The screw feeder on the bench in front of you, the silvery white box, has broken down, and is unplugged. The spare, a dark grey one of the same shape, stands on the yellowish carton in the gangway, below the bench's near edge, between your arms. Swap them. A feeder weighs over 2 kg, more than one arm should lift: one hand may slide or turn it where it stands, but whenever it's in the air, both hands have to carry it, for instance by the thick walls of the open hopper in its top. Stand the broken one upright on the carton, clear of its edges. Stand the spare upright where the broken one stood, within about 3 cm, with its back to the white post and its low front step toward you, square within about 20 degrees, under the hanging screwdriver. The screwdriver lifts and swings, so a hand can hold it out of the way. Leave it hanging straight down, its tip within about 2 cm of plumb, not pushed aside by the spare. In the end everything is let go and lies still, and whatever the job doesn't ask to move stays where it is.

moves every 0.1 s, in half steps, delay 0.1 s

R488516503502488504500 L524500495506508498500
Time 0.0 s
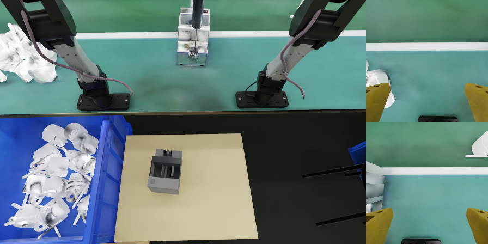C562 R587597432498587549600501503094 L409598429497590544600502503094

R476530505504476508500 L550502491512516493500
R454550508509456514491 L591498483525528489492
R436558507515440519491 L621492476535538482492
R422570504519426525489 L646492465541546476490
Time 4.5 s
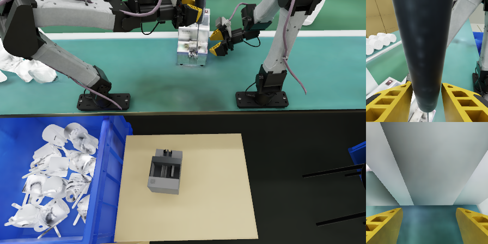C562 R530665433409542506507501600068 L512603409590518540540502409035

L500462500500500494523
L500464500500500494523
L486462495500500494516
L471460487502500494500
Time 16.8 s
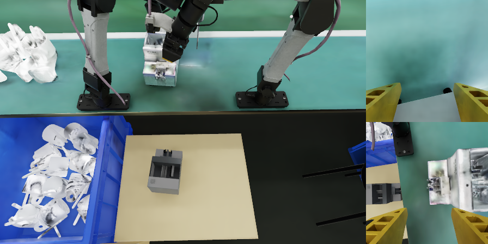C562 R489623378453588506512499599056 L481665430522597487597477493066

L516474381477516489500
L519478397477516489500
L517480403477514489500
L515482403477514489500
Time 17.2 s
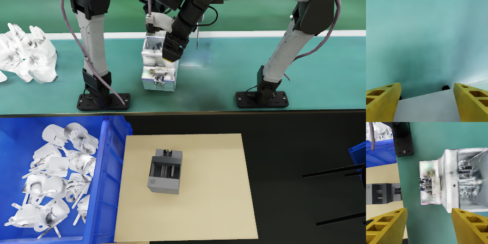C562 R489623378453588506512499599056 L481664425523597487597476492066

L515482401476514491500
L515484401476516491500
L515484399476516491500
L515484403476516491500
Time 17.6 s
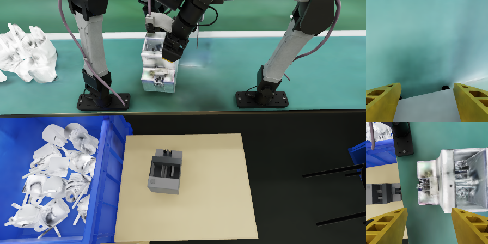C562 R489623378453588506512499599056 L481664423523597488597476492066

L515484401472516491500
L513482405475516489500
L516482411475516489500
L516482413475516489500
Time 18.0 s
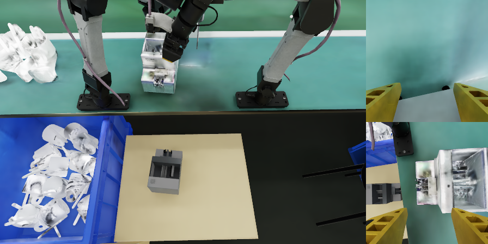C562 R489623378453588506512499599056 L480664422522597487597477492066

L500500500500500500500
hold
L500500494
L500498492
L500498492
L500498492
L500498492
L500498494
L502498494
L502498494
L502498496
L502498496
L502498496
L502498496
L502498496
R500502502 L506476502500502498500
R500502504 L510456509502504496500
R500504506 L512424531511514489500
